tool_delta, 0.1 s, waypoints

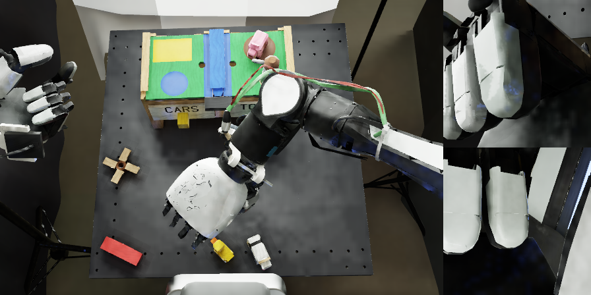R -32 747 166, 30 87 -40, 80 0 60, 29, tips 39 100 68, 41 45 74, 22 74 4, 36 74 -10, 49 73 -28. L -272 623 376, 51 -25 82, 34 94 8, 35, tips 24 -101 84, 23 -39 86, 23 -73 23, 39 -70 12, 57 -68 2. Camera 839, -4 94 35, 100 5 0

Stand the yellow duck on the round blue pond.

R499474540494499490506t500499500i500502500r500500500 L500500500499501499505t500501500i500499500
